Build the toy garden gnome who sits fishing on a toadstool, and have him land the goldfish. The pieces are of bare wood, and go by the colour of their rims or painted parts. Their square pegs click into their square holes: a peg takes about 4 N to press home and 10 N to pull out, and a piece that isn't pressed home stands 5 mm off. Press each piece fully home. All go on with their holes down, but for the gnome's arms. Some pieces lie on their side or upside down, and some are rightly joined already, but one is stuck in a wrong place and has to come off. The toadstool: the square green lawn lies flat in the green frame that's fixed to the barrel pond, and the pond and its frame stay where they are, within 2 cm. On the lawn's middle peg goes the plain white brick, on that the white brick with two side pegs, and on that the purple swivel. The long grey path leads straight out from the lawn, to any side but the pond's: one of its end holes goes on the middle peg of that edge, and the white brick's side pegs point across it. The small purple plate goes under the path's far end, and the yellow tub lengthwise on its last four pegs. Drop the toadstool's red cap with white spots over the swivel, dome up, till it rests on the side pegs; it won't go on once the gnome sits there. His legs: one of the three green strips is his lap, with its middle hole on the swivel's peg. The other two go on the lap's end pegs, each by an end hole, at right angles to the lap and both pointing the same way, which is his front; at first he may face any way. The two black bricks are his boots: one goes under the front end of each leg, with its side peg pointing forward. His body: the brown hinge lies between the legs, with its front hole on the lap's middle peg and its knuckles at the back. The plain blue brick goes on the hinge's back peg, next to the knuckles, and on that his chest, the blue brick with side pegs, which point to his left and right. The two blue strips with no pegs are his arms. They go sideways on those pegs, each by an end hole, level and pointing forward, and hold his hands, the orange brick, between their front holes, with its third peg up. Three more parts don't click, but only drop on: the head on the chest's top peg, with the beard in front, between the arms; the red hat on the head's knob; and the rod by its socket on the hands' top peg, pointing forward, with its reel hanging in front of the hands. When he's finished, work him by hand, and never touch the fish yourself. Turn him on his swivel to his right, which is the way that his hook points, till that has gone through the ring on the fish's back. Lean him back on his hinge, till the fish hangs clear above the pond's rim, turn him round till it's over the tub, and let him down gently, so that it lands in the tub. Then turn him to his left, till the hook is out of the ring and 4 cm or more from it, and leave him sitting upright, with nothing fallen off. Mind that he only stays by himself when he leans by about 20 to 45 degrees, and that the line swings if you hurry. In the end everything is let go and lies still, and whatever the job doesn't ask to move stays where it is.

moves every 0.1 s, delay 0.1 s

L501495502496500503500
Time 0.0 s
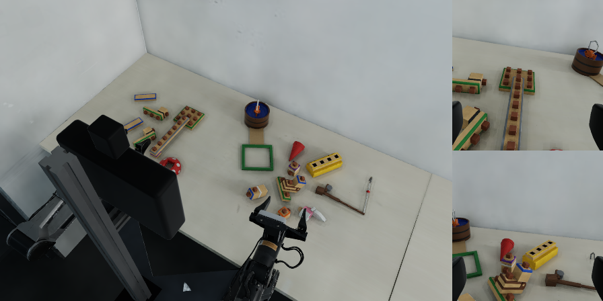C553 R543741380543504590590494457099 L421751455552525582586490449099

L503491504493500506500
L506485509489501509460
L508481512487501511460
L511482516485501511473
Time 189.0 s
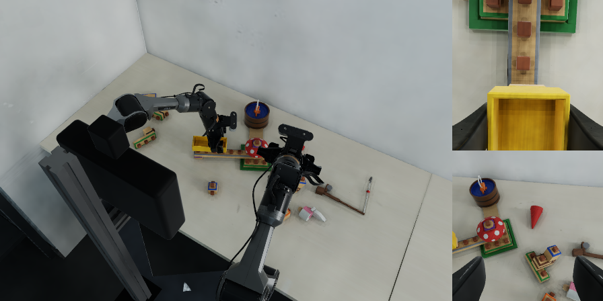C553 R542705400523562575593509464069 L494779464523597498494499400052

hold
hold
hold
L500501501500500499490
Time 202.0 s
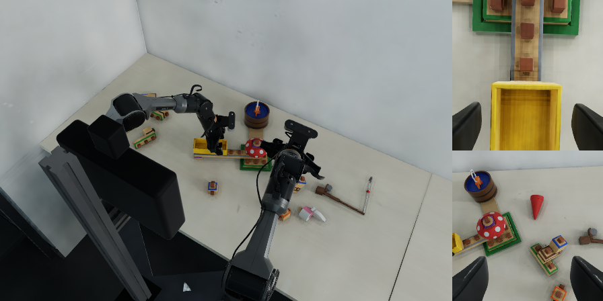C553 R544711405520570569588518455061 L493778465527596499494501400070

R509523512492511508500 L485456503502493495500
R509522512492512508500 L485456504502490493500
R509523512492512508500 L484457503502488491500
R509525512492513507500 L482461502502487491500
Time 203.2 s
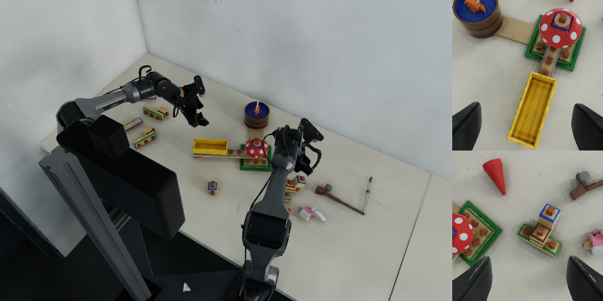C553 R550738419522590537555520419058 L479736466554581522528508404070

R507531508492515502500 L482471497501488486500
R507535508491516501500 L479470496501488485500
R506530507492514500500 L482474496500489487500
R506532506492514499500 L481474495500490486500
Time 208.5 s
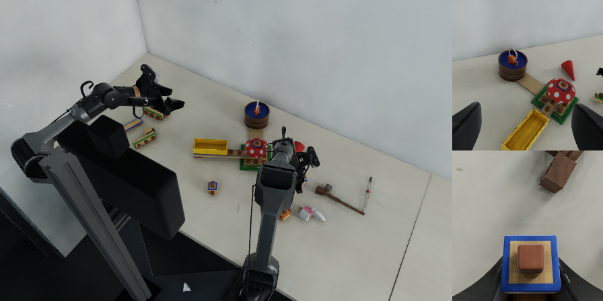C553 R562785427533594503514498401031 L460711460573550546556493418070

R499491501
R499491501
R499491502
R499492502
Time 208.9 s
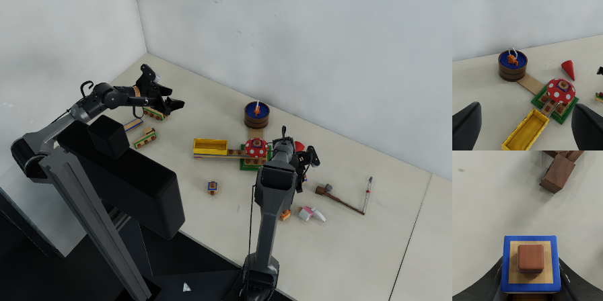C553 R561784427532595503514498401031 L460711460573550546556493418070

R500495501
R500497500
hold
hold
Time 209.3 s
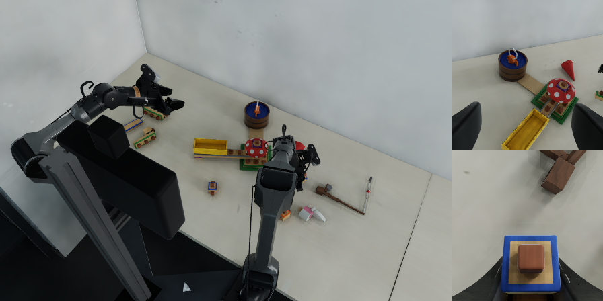C553 R561783428532595504514499401031 L460711460573550546556493418070

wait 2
R500494502 L512508505501501501500
R499487503501499500490 L523517509503503501500
R499481504 L531522512505504501500
R499485503 L524518509504504501500
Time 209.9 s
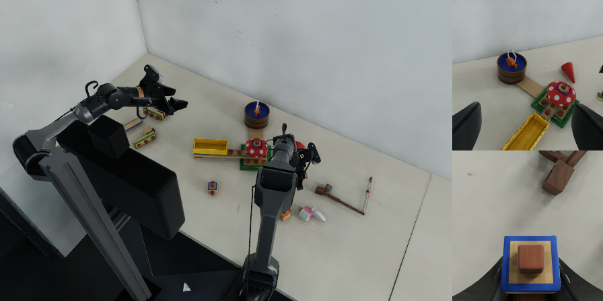C553 R561780428532595504514500401031 L464713462574549546556494417070

R496483509503495500490 L524520508505504502500
R493481516505491500490 L527520506506505501500
R491476522507487500490 L532525506507505501500
R492482518505490499490 L523519504505504501500
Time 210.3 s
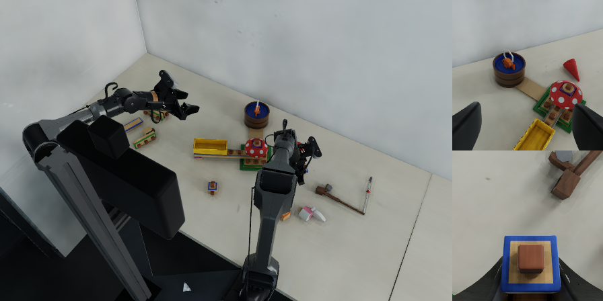C553 R561774431532594509519503402031 L472722465575549545552499414070

R490484518505489499490 L522520502505504501500
R488485520505488499490 L524523501507504502500
R486482523506485499490 L529529501508505502500
R489486519506488499490 L520521500505504501500
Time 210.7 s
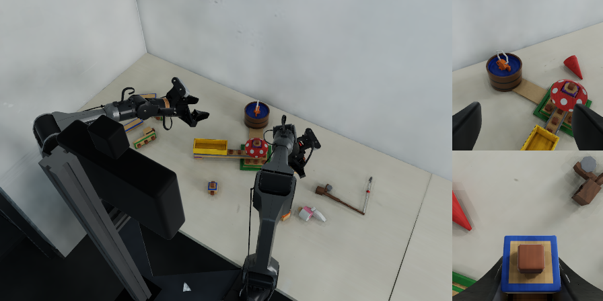C553 R559769436531594516530507405031 L480730467576548544548505412070

R489486520506488499490 L519522498506504502500
R488486521507487498490 L520525495507505502500
R486483524508485498490 L524532494509506502500
R488487520506488498490 L518524495507504502500
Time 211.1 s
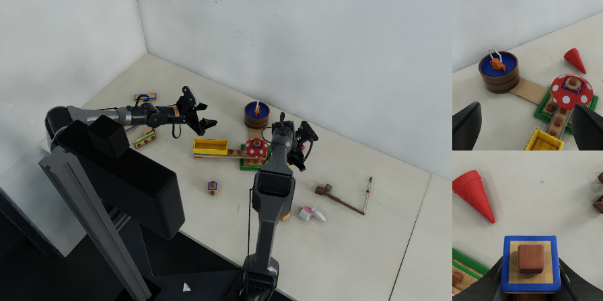C553 R557765440529593524541511410031 L486739466576548544544512411070

R487486520506488498490 L516524493507504501500
R486486520506487498490 L516527491508505502500
R484484523507485497490 L519534488509506502500
R487487519507488498490 L514525490508505502500
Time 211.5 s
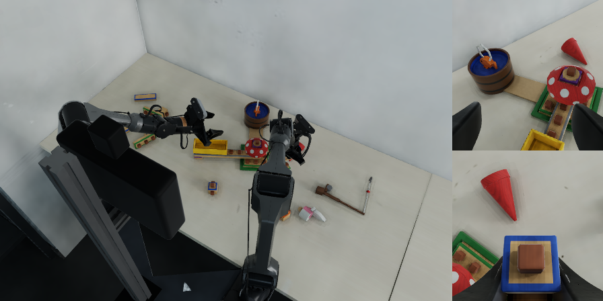C553 R554761445527591531553513416031 L492749465577546544540520410070

R487486519507488497490 L512524488509506502500
R485485520507486497490 L512527485510507502500
R484484522508485496490 L512531483511508502500
R480481525509481495490 L508521487508506502500
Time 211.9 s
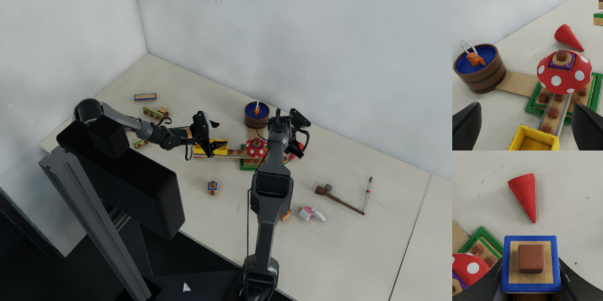C553 R551758449525589539564515424031 L495759462578545544534529411070

R477479528510479494490 L505508492505504501500
R475478529510477493490 L504499495502502500500
R474478529511477493490 L503498496
R473481528511477492490 L503499496
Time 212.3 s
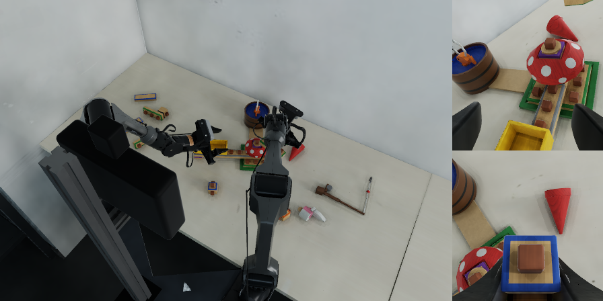C553 R545753456520584550579516441031 L496763460578544544530535411070

R473482527511478491490 L502499497
R472484526511478491490 L502498498
R472486526510478490490 L502499499
R472491525510478490490 L501499499
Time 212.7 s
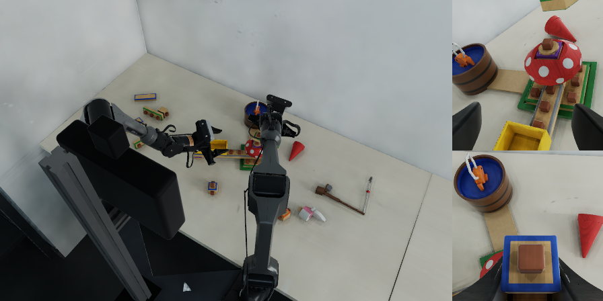C553 R538749462514578560592512463031 L496763459579544543529535411070

R471497524509478489490
R476508520507482491490
R481517515504487494490
R486520510502491496490
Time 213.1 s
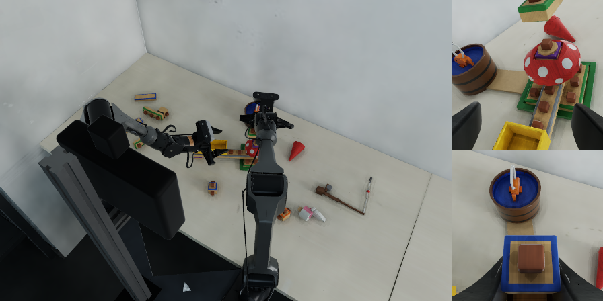C553 R531748468507572569599504485031 L496763459579544543529535411070

R488519508502493497490
R490514508502495498490
R492512507502497499490
R494512507
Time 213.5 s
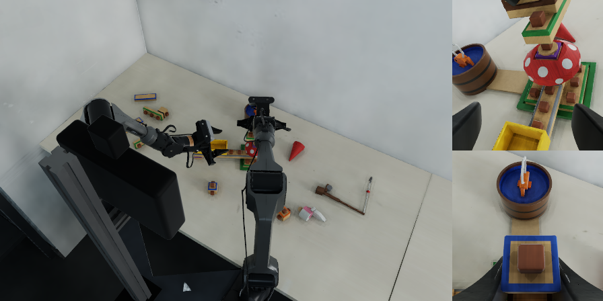C553 R529753469505572569600501492031 L497763459579544543529535411070

R495512506
R495513506
R495512506
R495509505
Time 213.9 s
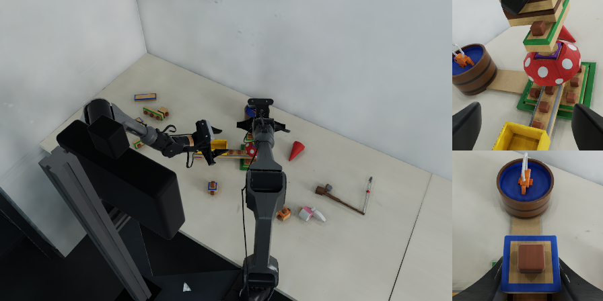C553 R529755470505572569600500492031 L497763459579544543529535411070

R495506505
R494504505
R495504505
R495504505
R495503505
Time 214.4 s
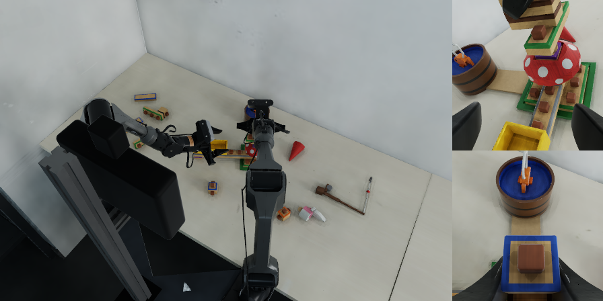C553 R528757470505572569600500492031 L497763459579544543529535411070

R495503503
R497502502
R498501501
hold
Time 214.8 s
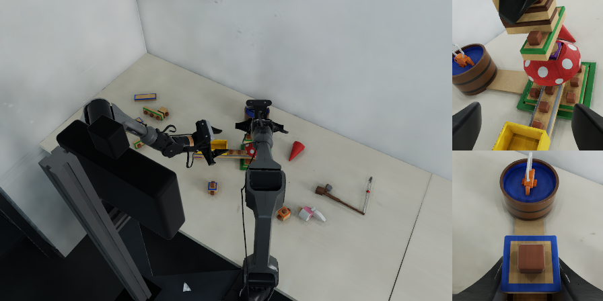C553 R527757471504571570600501493031 L497763459579544543529535411070

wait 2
R501501501
R502501501
R502502501
R502503501
R501502500
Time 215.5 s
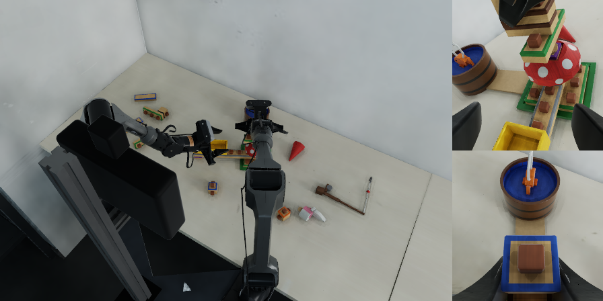C553 R527758471504571570600501493031 L497763459579544543529535411070

hold
hold
hold
hold
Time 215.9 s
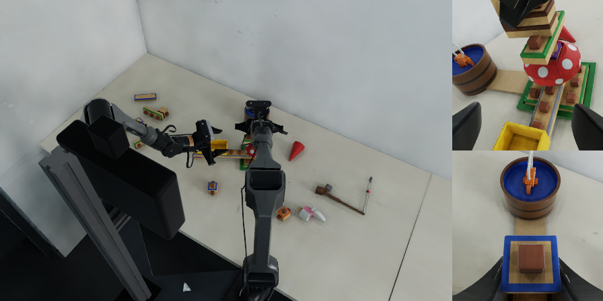C553 R527758471504571570600501493031 L497763459579544543529535411070

R502500500
R502500500
R502501500
R502502500
R502504500
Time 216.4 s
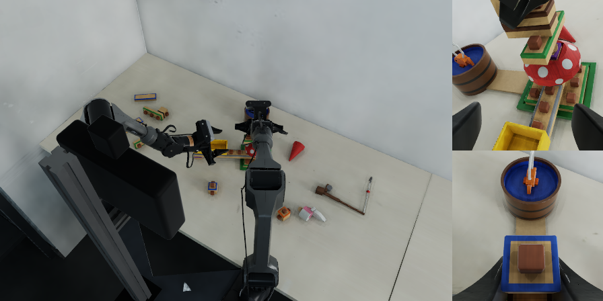C553 R527758471504571570600501494031 L497763459579544543529535411070

R502505500
R501504500
R499503500
R499502500
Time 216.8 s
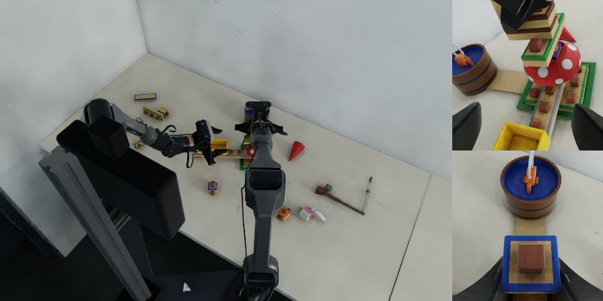C553 R527759471504571570600501494031 L497763459579544543529535411070

R499502500
R501503500
R504503500
R504503499
R504503499
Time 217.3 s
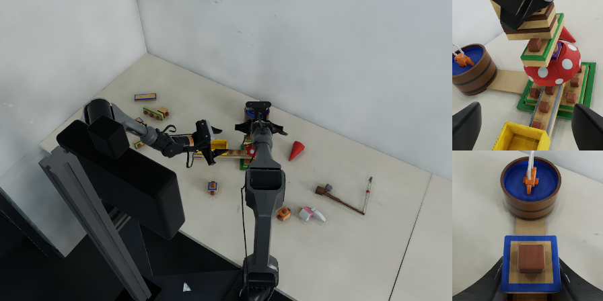C553 R527759471504571571600501494031 L497763459579544543529535411070

R501504499
R499504499
R499505499
R499505499
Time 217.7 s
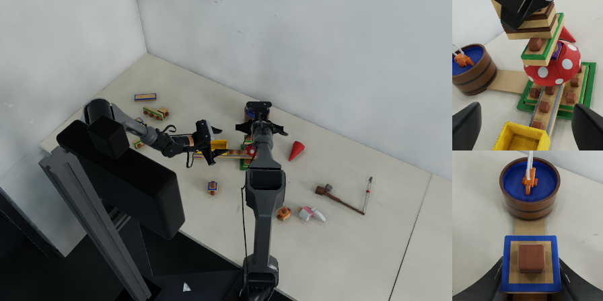C553 R527759471504570571600501494031 L497763459579544543529535411070

R499505499
R498505499
R498504499
R499504498
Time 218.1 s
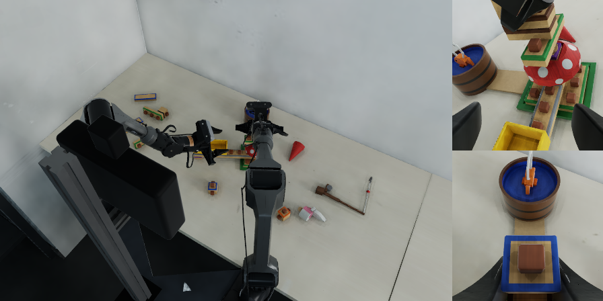C553 R527760472504570571600501494031 L497763459579544543529535411070

R499503498
R499503498
R499502499
R499502499
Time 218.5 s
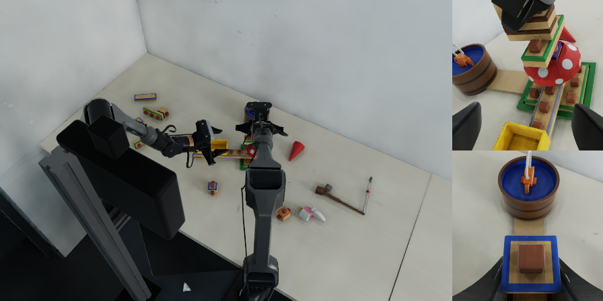C553 R528760472504570571600501493031 L497763459579544543529535411070

R500502499
R500502499
R500502499
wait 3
R500504500
R500507501
R500512499497500500490
R500517497496500500490
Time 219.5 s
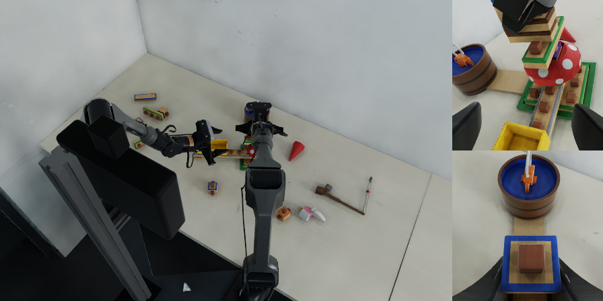C553 R527761472504571571600501493031 L497763459579544543529535411070

R500520496495500500490
R500523495493500500490
R500521494496500500490
R500517494498500500490
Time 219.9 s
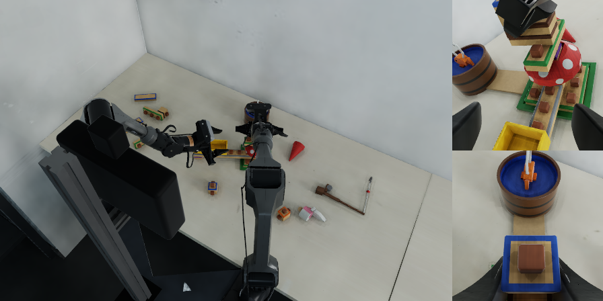C553 R527762472504571570600501493031 L497763459579544543529535411070

R500518495494500500490
R500519496490499500490
R501518495492500501490
R502517494496500502490
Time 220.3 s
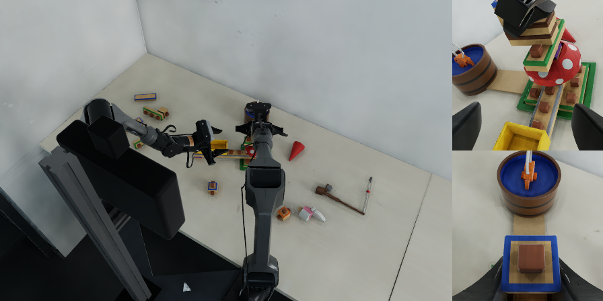C553 R527762472504572569600501493031 L497763459579544543529535411070

R500517494497500500490
R498517494496500498490
R499517494495501499490
R502517494495501500490
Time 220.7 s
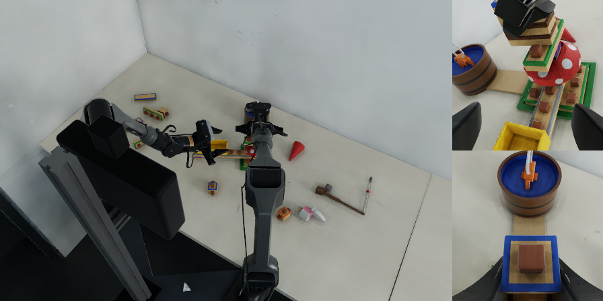C553 R527762472504572570600500494031 L497763459579544543529535411070

R502508497498500501490
R501498500501500501490
hold
hold
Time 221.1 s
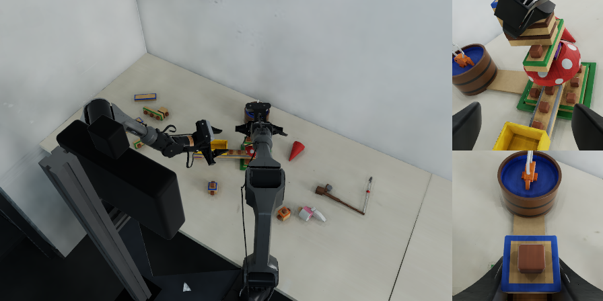C553 R527762472504572570600500494031 L497763459579544543529535411070

hold
hold
R501500500501500501519
R501500500501500500519
R501500500501500500516
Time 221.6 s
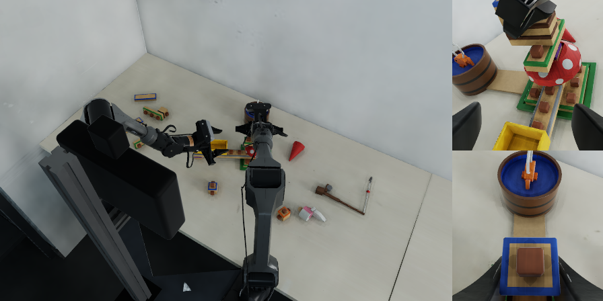C553 R527763471504572569600501494040 L497763459579544543529535411070

R501496503
R501494504
R501495503
R501495503
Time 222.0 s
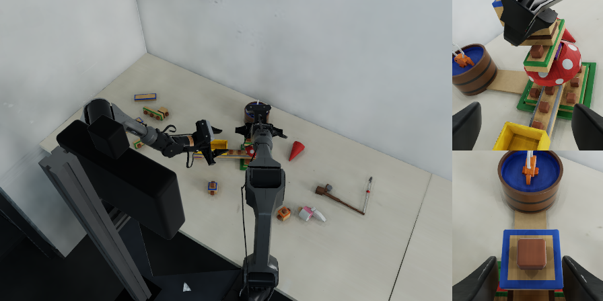C553 R527764471504572569600501494049 L497763459579544543529535411070

R501489494 L490498508494496499500
R500482485 L480497515488491499500
R500474475 L478499518484489499483
R500470469 L479503518484489501483
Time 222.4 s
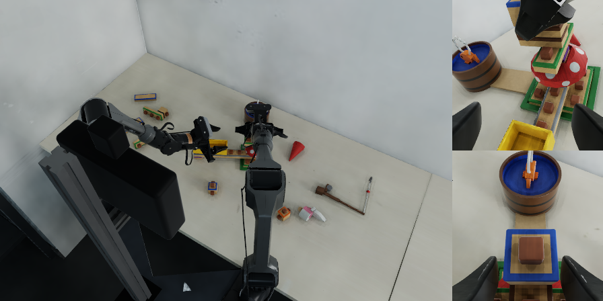C553 R527760469504571571600501494049 L494761461578545544535528411066

R501471467498501500500 L482506515485491502491
R503472466497501500509 L485504514486491501500
R506473464498502500509 L486503515486490501500
R507474464498503500505 L486503515487490501500
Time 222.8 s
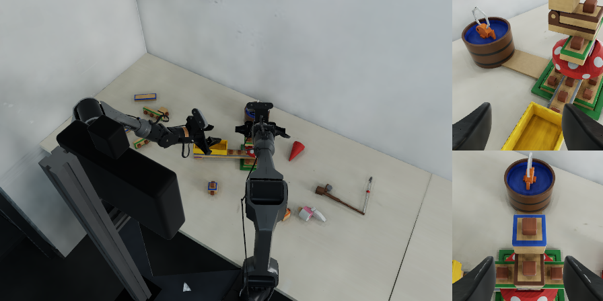C553 R527749460504570571600501494055 L489763467572552545546514412054

R509475463498503501500 L486503516487490501500
R510475463498504501500 L485503516486489500500
R511476463499504501500 L485503516486489500500
R510477462499504502500 L485503516487489501500
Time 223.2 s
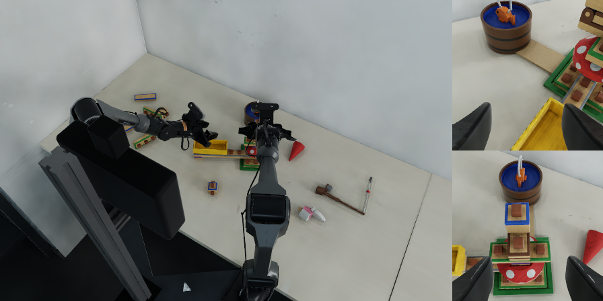C553 R530739449506569572600501490057 L485763472567558546556501417054

R511477462499505502500 L485503516488489501500
R511478462499505502500 L485503516488489501500
R511478462499505503500 L484503515487488501500
R511479461499506503500 L483504515487488501500
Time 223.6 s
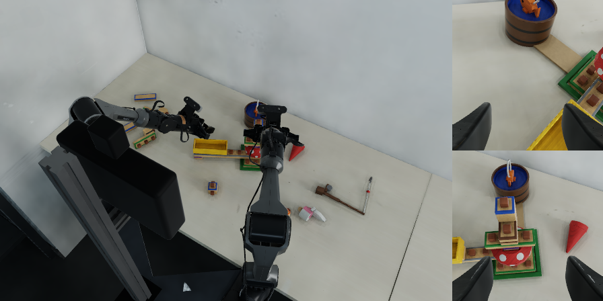C553 R534729438509568573599502485057 L481763478561564547566492425054

R510480461500506503500 L483505515487488501500
R509481461500506503500 L483505515487487501500
R509481460500506503500 L483505515487487501500
R508481460500506504500 L482506515488487502500
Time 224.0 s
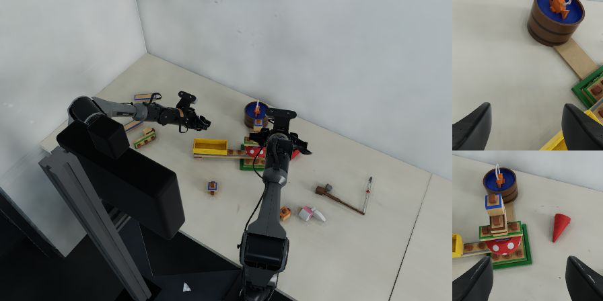C553 R538721427513566573598504479057 L476763483556569546575481437054

R506481460501506504500 L481507514488487503500
R505482460501506503500 L481508514488487502500
R504482460501506502500 L480508514488487502500
R503483459501506502500 L479507515488487502500
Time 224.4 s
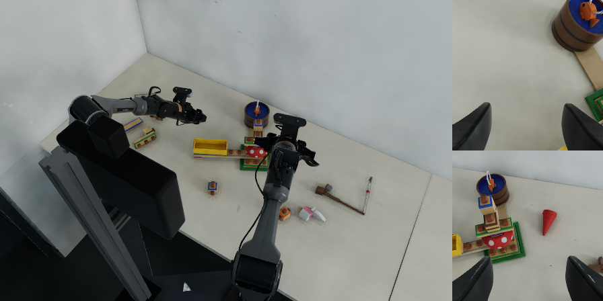C553 R541712414517564575595508471057 L472763489549574546584475451054

R501482459501506503500 L478507515488486502500
R500483463502505503500 L480507513488486502500
R498489476501503502500 L477507514487484502500
R497496488 L473507517486482502500
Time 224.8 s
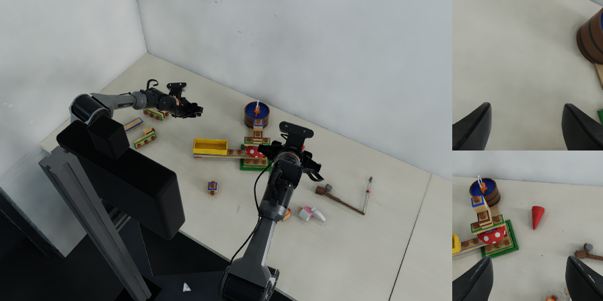C553 R543706402522562575593511464057 L466764494542579545590470468054

R497500496 L468507519486480502500
R498501498 L467507519486480503500
R498501498 L466507518486479503500
R498501498 L466507517486479503500
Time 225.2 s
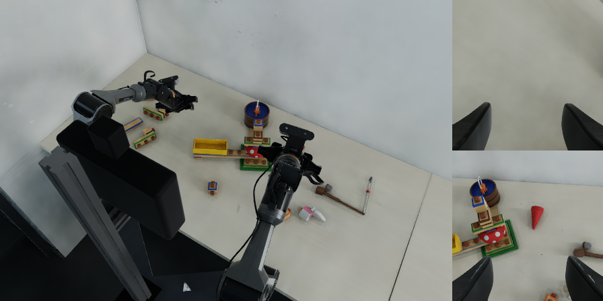C553 R543706401522562575593511464057 L458764501532585542594468492054

R498500498 L464507516486478503500
L464507515486479503500
L463507514487478503500
L463507514487478503500
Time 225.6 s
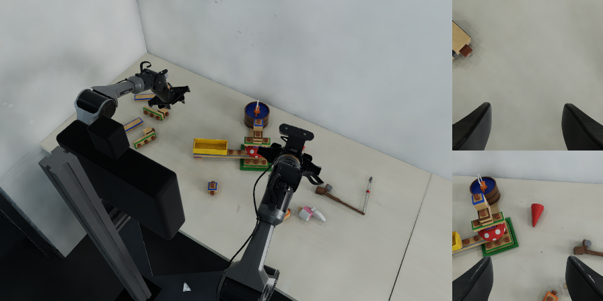C553 R542706400522563575593511464057 L448765508522590538593469520054

L463508513487478504500
L462508512487478504500
L461508511488477504500
L461508510488477504500
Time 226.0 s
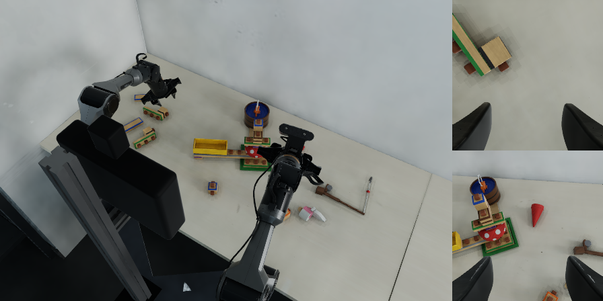C553 R542706400522563575593511464057 L437766513512594531585474545054

L461509510488477504500
L461510509488477504500
L460512509488477505500
L461514509488478505500
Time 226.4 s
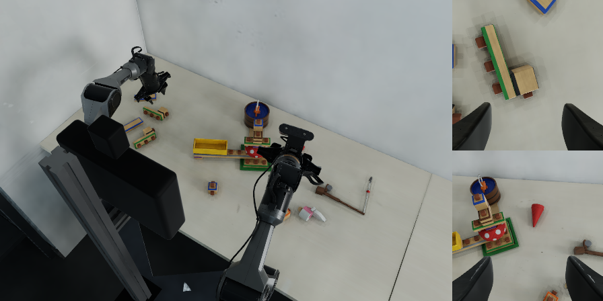C553 R542706400522563575593511464057 L426768519502597523571482568054

L472511504491485505500
L477513503493488504500
L480513504494489504500
L482514506494490504500
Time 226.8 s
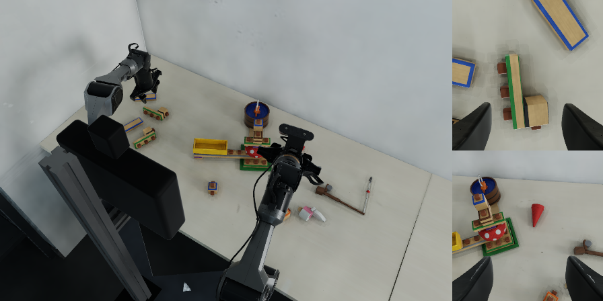C553 R542706400522563575593511464057 L418771523496598517558489580054

L482513504494491504500
L484510501495493504500
L488510497495496503500
L491510495495498503500
